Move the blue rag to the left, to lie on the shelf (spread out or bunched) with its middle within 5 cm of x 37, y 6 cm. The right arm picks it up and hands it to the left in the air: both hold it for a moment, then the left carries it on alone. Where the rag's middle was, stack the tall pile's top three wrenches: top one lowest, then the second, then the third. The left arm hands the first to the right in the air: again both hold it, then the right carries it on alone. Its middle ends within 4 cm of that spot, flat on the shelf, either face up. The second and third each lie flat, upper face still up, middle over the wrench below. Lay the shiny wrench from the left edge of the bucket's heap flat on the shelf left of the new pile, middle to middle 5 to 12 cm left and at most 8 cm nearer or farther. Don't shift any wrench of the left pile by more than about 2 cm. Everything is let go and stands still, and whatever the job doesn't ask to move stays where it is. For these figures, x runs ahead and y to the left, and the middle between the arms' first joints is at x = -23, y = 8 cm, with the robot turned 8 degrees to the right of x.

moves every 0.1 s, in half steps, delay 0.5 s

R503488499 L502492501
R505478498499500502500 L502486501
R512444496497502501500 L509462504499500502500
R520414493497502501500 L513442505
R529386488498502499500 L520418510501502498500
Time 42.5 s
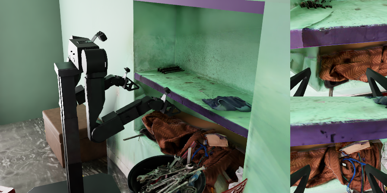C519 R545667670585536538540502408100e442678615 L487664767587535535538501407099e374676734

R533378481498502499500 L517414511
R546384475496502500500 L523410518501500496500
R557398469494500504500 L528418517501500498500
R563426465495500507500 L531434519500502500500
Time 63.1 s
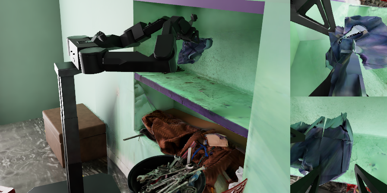C519 R569575687560566544560500420060e520573598 L570574709560535428475594525012e475577775

R465466473500496496500e477464465 L500504515501492503490
R465472473501490487500e471472452 L498506538501484503490
R476484467498488478500 L496508559502474505490
R485522479498480478500 L492508581502468507490
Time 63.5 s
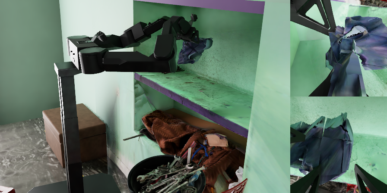C519 R569575687560567544560500420060e519572597 L569574709560535428475594525012e475577775

R490544487499476476500 L492516591503466510490
R495554485498476478500 L491522589503466510490
R498550484497476475500 L490524584503466508490
R500542485499480474500 L490538575502472507490
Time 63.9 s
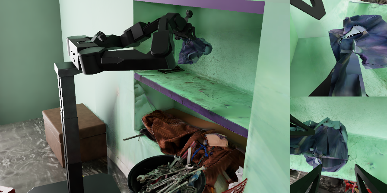C519 R563569683561563548564497423060e516569592 L569574710565537433473593525012e475578776

R499544487500482478500 L491550572500476506490
R498536488497486486500 L493546557500482506490
R503532486497488486500 L493552551500484506490
R502530490498486482500 L493556551500484504490
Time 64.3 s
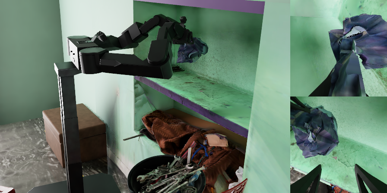C519 R560577682561552560576483437060e512576583 L568576725577542452462590519012e471582782

R507542483497488486500 L491568555502484505490
R506542485498486484500 L491576561502482507490
R508538486498488484500 L493570557502482505490
R511540483497490486500 L492566553500482504490
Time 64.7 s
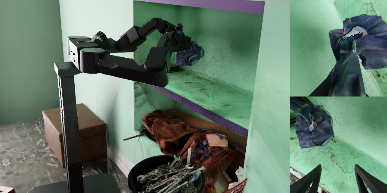C519 R559583682558543569581471449060e509581576 L567584735582546464456589514012e468589786

R513538484496488483500 L490570554500482504490e476554512
R517538483496488483500 L487572555500484506490
R520538482496490488500 L489568556502484505490
R520534488492488488500 L481564555505484504490
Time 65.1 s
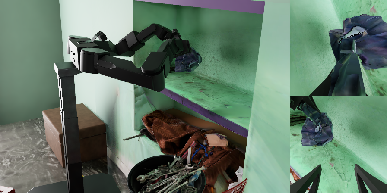C519 R557588682553535577583460461060e506583572 L566596743583549474453587511012e465598788

R517530494487484489500 L471566551503484503490
R521520495490492492500 L474556539500490504490
R521510506488490493493 L464554531500494504490
R508504523482478491493 L452550529
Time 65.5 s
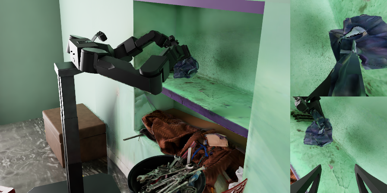C519 R555594682546529584581449473060e504585570 L565608750584551482450586506012e461607790

R516496519488488491500e522500526 L459548523
R519498516488490493500e523500528 L455558521502498505490
R512504520481480493500 L448564516502498505490
R518500520489488496500 L455554517502498505490
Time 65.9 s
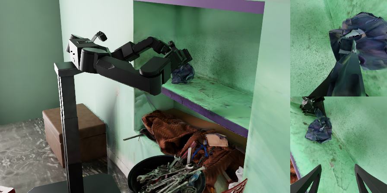C519 R555600682537533587580442488058e504585571 L561618756585552488448585503012e456615792

R521490519493492495493 L458544520
R513504510489490496493 L461530517
R518500514490494494500 L459536518
R515496510495498496500 L470538521
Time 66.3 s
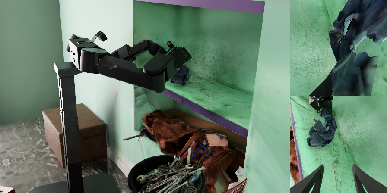C519 R553601686525542587578437508053e508584575 L554624757585551489449586503012e449620795

R516498504497500497500 L478524517
R514500501496500499500 L479518515
R514498503496500499500 L476520518
R513498505499500497500 L476528523
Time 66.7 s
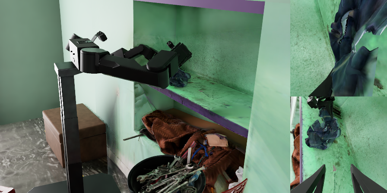C519 R553602689518548586574436520045e512582580 L546632758585551489449586504012e442625797

R512500503499500497500 L481522521
R513502501 L486514518
R514500503 L485516518
R514500501 L484516519
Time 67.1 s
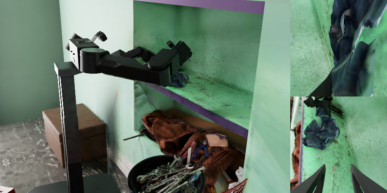C519 R553602690516550585573436524045e513581582 L543635758585552488448586504012e438627798

R513498501 L483520521
R509498499 L487514521
R504498500 L492510520
L495508519
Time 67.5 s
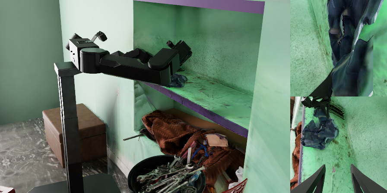C519 R553602691515550585572436525045e513581583 L540638758585552488448585503012e436629798

L494508521
L494508521
L494508521
L496506516
